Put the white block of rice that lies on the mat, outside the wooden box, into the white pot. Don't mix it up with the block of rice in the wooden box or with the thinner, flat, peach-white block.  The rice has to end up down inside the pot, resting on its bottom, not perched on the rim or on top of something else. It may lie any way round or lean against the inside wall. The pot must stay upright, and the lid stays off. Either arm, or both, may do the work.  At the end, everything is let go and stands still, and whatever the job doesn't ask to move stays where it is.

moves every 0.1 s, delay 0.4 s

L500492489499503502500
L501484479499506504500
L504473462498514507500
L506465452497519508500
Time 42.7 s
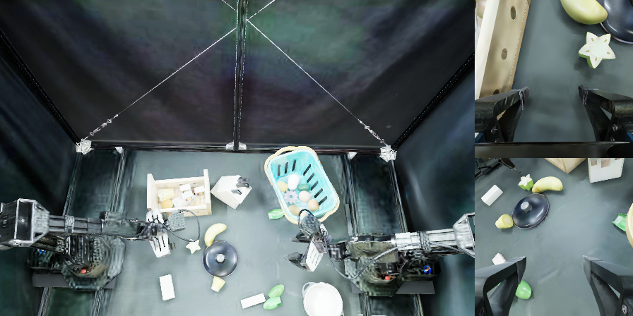C564 R541778309426566514455467417067 L449799326539591517468496595066

L506465451497522510500
L504469453498524511500
L504476459499524511500
L503482463499524511500
L503488466500524511500
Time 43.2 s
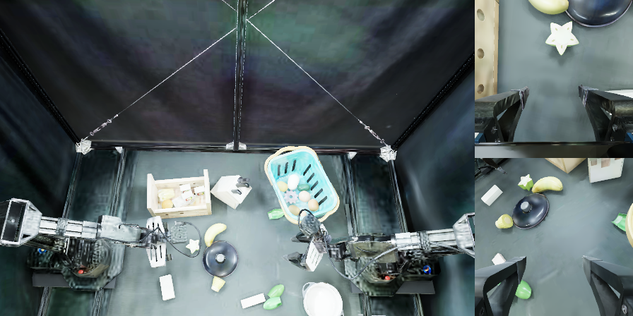C564 R541778309426566514455467417067 L448792313529595509484496599066

L503491468501525511500
L503495471502525510500
L503498472503525510500
L503500474504525509500
L503501475505525509500
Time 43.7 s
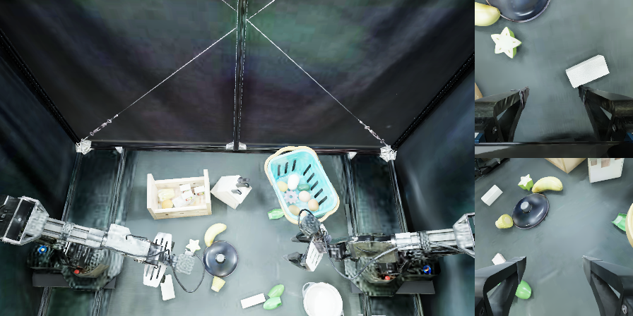C564 R541778309426566514455467417067 L448785297511599500522498597066

L503502478506525509500
L503501480507525508500
L503502482508526507500
L503502483508526507500
L503502486509526506500
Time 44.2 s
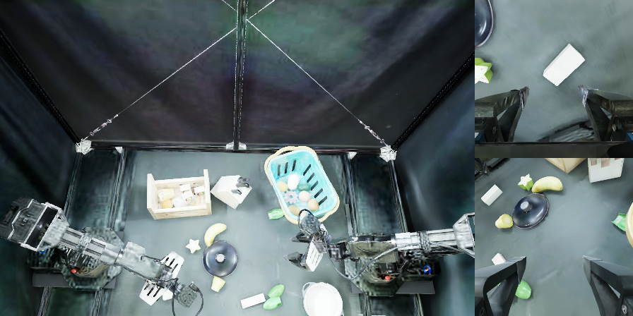C564 R542778309426566514455467417067 L447787287494600505558500582066

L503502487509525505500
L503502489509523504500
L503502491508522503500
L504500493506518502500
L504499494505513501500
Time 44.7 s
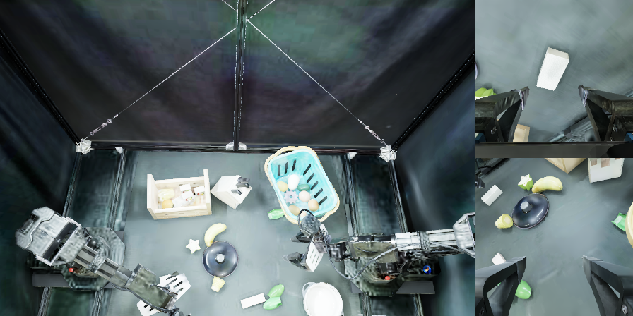C564 R542778309426566514455467417067 L447791281485596522584501554066

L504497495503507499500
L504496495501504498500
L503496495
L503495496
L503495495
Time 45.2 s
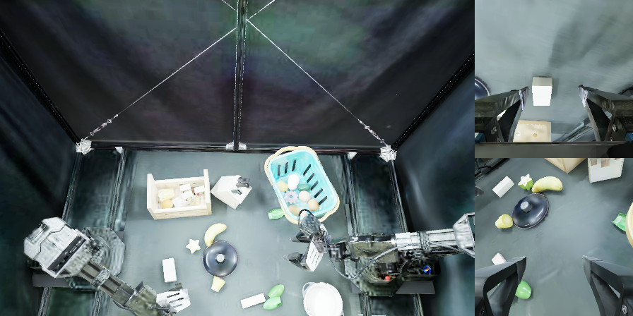C564 R542778309426566514455467417067 L447793279486592536595503530066

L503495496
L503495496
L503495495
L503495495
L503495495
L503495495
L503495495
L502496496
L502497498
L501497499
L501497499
